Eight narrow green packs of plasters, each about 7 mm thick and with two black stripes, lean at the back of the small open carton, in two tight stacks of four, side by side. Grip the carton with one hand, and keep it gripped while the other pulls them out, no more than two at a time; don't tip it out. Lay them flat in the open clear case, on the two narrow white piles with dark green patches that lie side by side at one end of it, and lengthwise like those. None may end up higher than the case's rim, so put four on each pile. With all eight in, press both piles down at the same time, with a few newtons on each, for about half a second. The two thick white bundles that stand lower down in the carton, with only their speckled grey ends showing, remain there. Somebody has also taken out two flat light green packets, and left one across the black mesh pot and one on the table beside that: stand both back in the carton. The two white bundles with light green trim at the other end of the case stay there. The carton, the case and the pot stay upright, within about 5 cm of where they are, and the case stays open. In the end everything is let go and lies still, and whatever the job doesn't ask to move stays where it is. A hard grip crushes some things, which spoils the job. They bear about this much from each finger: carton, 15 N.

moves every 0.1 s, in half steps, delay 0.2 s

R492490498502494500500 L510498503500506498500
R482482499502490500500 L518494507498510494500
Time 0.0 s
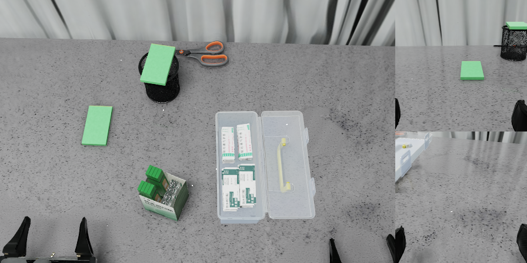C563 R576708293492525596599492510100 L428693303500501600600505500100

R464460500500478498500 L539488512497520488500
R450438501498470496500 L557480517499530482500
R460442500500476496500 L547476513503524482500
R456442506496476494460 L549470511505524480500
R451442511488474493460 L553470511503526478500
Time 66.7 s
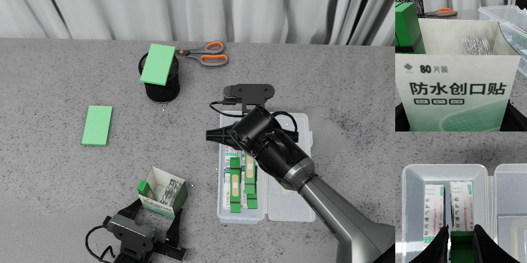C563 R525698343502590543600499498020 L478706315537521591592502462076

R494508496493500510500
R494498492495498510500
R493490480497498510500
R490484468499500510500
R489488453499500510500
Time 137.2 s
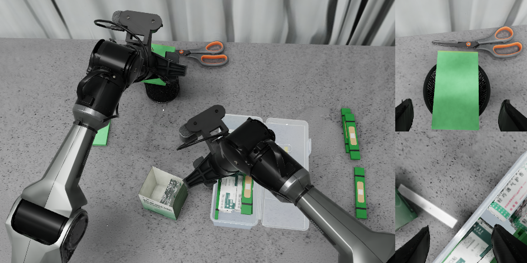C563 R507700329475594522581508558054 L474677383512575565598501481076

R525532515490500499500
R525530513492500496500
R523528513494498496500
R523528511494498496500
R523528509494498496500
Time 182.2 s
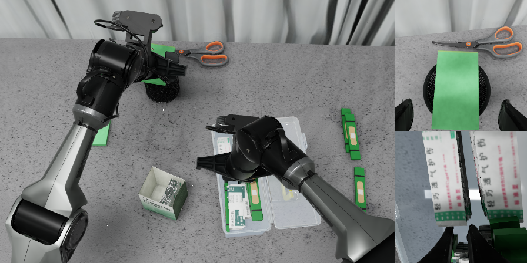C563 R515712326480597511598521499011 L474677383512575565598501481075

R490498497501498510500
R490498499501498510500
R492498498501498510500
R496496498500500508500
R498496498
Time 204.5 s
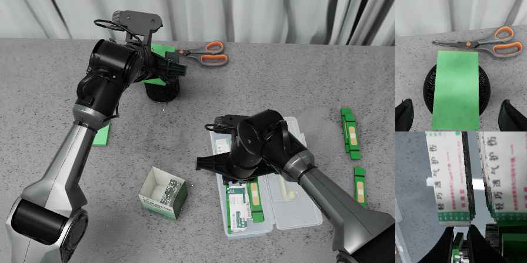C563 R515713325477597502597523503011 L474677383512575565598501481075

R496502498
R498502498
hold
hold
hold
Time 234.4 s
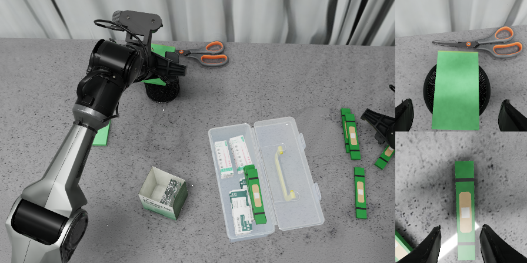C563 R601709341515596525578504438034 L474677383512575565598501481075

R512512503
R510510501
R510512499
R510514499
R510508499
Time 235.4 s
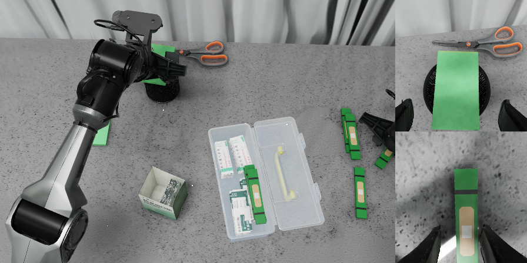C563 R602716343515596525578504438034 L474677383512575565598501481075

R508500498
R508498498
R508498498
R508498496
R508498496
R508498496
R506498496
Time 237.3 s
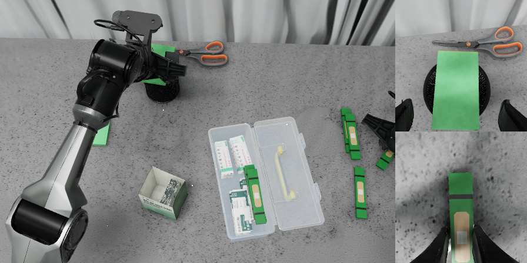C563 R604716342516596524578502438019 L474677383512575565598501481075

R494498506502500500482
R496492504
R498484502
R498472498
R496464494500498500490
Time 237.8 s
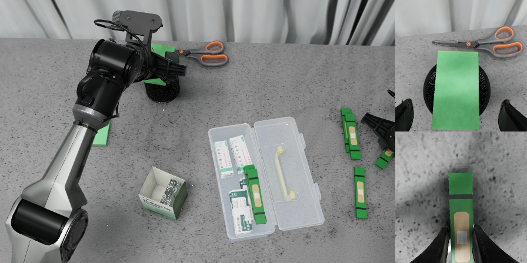C563 R604716342516596525578503438019 L474677383512575565598501481075

R481468477500486500490
R466472460502474500490
R451484443502464500490
R442494435502460500490
R439500437502458500490
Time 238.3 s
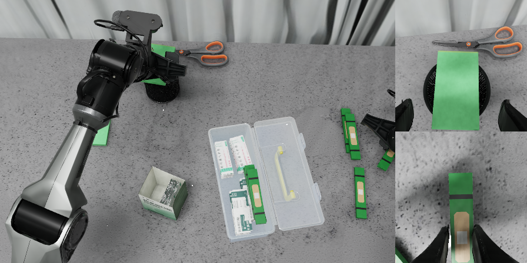C563 R600710337514596526584502446019 L474677383512575565598501481075

R441500441504458500490
R458502462502470502490
R462506466502474502490
R464508468502476502490
R464510466500476502490
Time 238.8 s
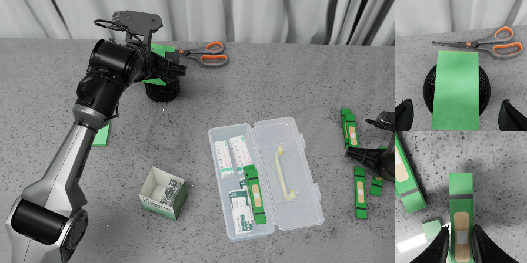C563 R591708326508595529595502468019 L474677383512575565598501481075

R473508477500482502490
R477514483500484502490
R477518485500486504490
R477520487498486504490
R479520491498488504490
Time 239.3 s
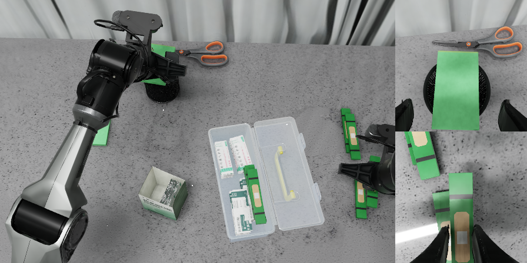C563 R587708320505595530598501480019 L474677383512575565598501481075

R482520493498490502490
R484522493498490502490
R486520495498492504490
R488520495498492504490
R486518497498494504490
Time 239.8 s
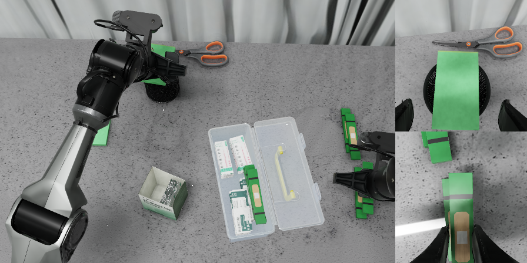C563 R585710318503595530599501486019 L474677383512575565598501481075

R488516497
R490514499
R492514500
R492514502
R492514502
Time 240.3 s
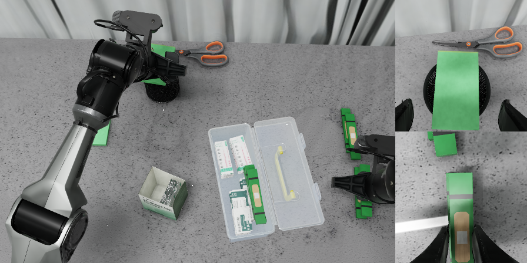C563 R584711318502596529599502488019 L474677383512575565598501481075

R494512500
R496510500
R498508500
R500506500
hold
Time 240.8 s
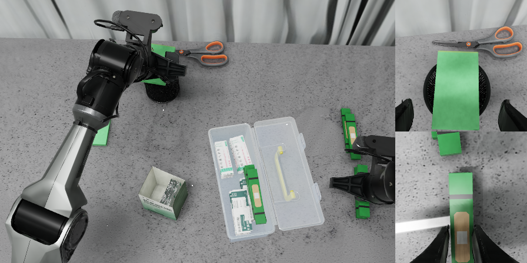C563 R583712318500596530599503489019 L474677383512575565598501481075

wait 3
R500502500
R500504500
R500506500
R502508500
R502508500
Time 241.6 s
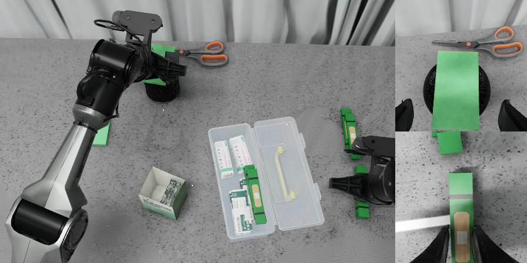C563 R583713318500596529599503489019 L474677383512575565598501481075

R500508500
R500504500
hold
R500500500500500500514
R500500500500500500509
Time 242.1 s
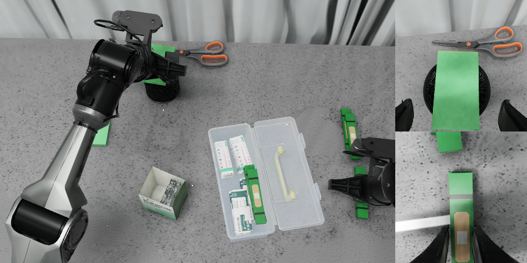C563 R583714318500596529599503489019 L474677383512575565598501481075

R500500500500500500506
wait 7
R500492498
R500484498502498500500
R500466496
R498450494504498500500
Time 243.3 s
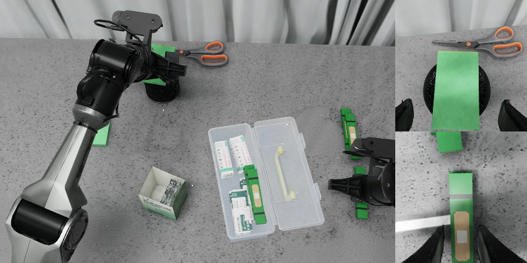C563 R583714318500596529599503489028 L474677383512575565598501481075

R485434485506496500473
R473430475508494500473
R450430461510490499487
R435430449512488499500
R435436447512488499500
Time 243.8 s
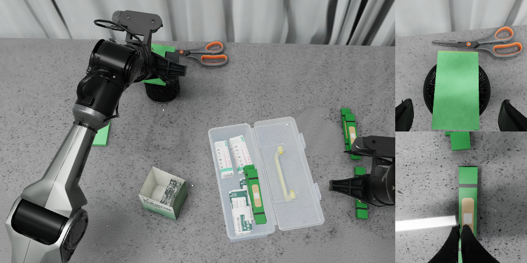C563 R580706315499595531600503493000 L474677383512575565598501481075

R441444449510490497500
R456458458506492498500
R452468461506492498500
R444472461508492498500
R452478471508494498500
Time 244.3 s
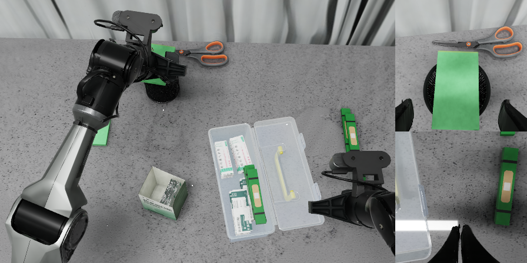C563 R565694305494592538600504505000 L474677383512575565598501481075

R452490473506494498500
R446502473506492498500
R449508475506492496500
R447510475506494496500
R441510477508492498500
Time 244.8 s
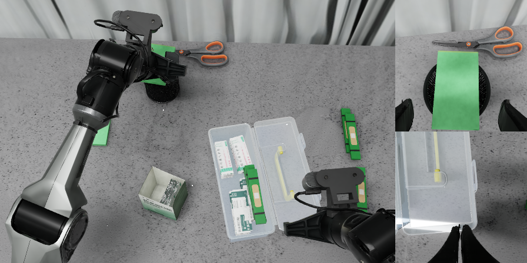C563 R553693298491591540599505513000 L474677383512575565598501481075

R445510481508492498500
R441512483508492496500
R435514483508490496500
R441514487508492496500
R439518489510492495500
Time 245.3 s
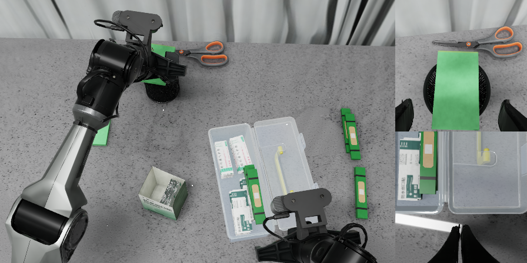C563 R540695291487590541598505521000 L474677383512575565598501481075

R435524489512490497500
R440534499512492497500
R450544509512494497500
R459550516512494497500
R463550520512494497500
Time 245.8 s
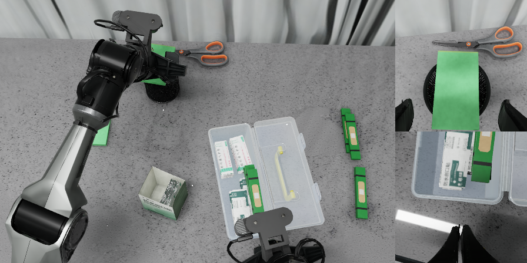C563 R526702286483589542596505529000 L474677383512575565598501481075

R469544522512494497500
R473540523512496497500
R483530527510498497500
R492522529508498498500
R496510530508500496500
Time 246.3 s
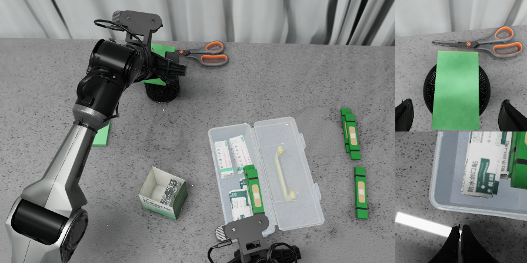C563 R519712288481588544595505531000 L474677383512575565598501481075

R500506532508502496500
R502500534508504496500
R498492534508504498500
R496488534508506498500
R494486536508506498500
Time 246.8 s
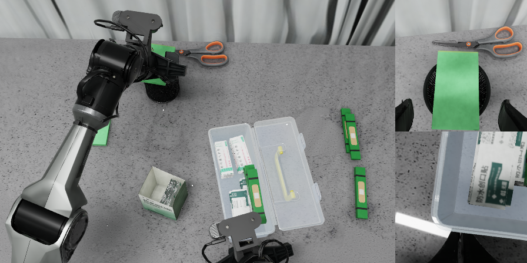C563 R518716290482588544595504531000 L473677383512575565598501481075

R496486536508506498500
R498486536508506498500
R498486536508506498500
R498484534508506498500
R498484534508506498500
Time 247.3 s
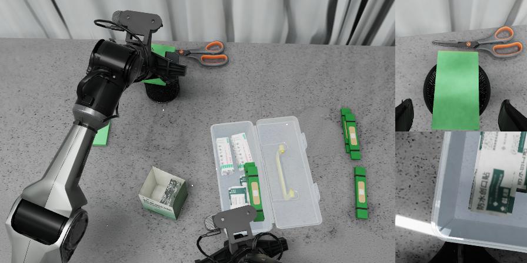C563 R515716294484588544596504528000 L473677383512575565598501481075

R500484534508508498500
R502484536508508498500
R502484536508508498500
R504484532508508498500
R506484530508506498500
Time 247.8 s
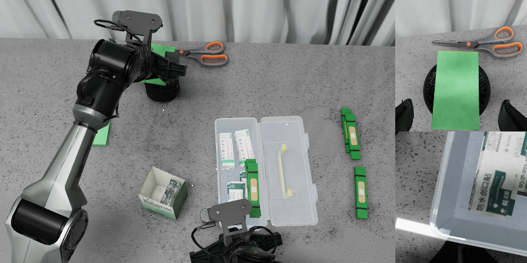C563 R513716297485588545597504525000 L473677383512575565598501481075

R509484526508506498500
R511484523508504498500
R511484521508504498500
R509484522508502496500
R509484520508502496500
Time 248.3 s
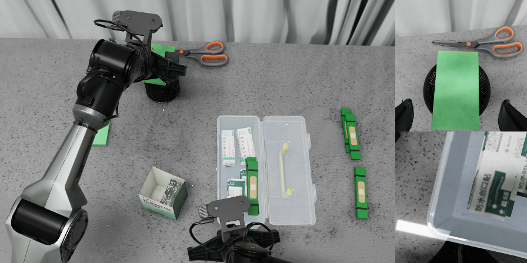C563 R513716298485588545597504524000 L473677383512575565598501481075

R509482520508502498500
R509486518508502498500
R507488512506502498500
R504492508
R502494502
hold
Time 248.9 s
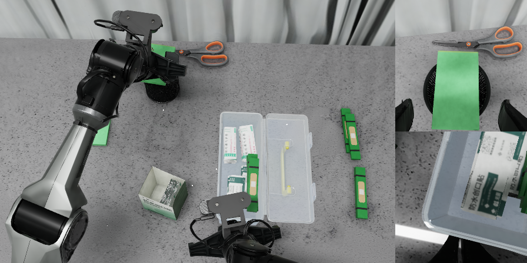C563 R514714300487587548597502523000 L473677383512575565598501481075

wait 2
R500496494
R501496488
R501482484498504500500
R501468482498506500500
R499444486496508500500
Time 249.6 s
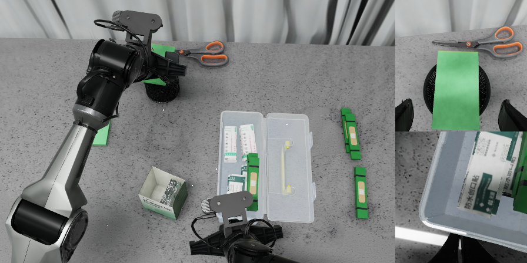C563 R514713300488586549598502521000 L473677383512575565598501481075

R499430488492510500500
R502434504490512501500
R507446518488514499500
R512468539486518501500
R515490555484522499500
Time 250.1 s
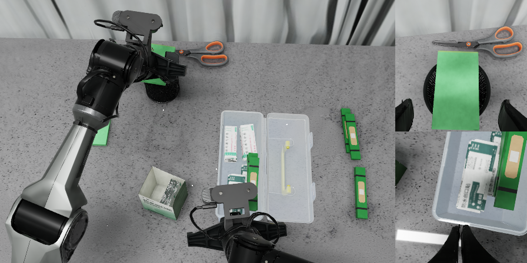C563 R515699301491587548599504512000 L473677383512575565598501481075

R511516555480516499500
R507534548478510499500
R502542540476506501500
R498544534478504501500
R495532520482500501500
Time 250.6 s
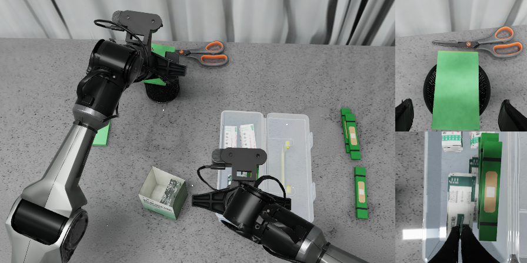C563 R518699312497592539600504497000 L473677383512575565598501481075

R493530510484498503500
R492530504486498503500
R492524502488498505500
R490524499490498505500
R490522497492498504500
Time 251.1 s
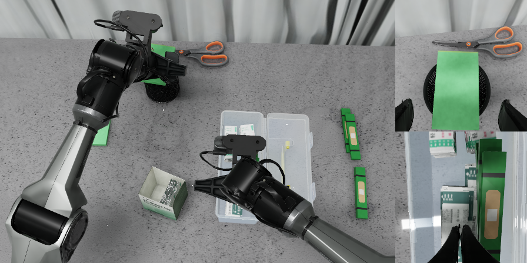C563 R519705316499595530600502495000 L473677383512575565598501481075

R488522497492498504500
R488522497492498506500
R488524495492498506500
R488520495494498506500
R488520493494496504500
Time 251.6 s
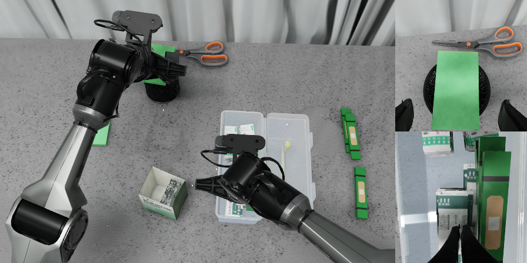C563 R519707317499596527600503494000 L473677383512575565598501481075

R489520491496496504500
R491518490496498504500
R491516488496498504500
R491512490496498504500
R491510490496498504500
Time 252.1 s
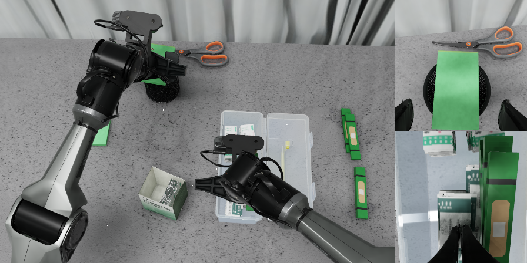C563 R519709317498596527600503495000 L473677383512575565598501481075

R491510490496498504500
R491510490496498504500
R492508492
R494504494
R496502494
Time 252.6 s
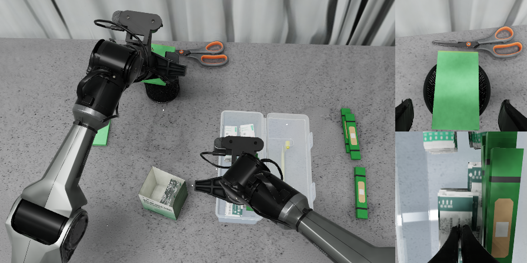C563 R518710317497596526600504495000 L473677383512575565598501481075

R498502496
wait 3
R500502498
R500504498
R500504500
R498504502
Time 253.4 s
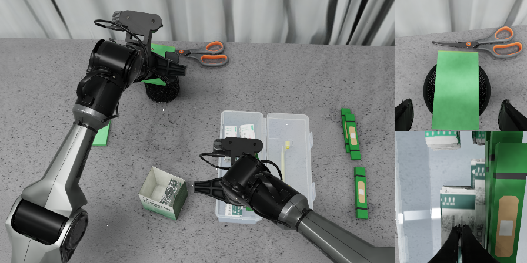C563 R518711316496597525600505496000 L473677383512575565598501481075

R498502504
R498502506
R496502508
R495502510
R495502512
R495500514
R497500514
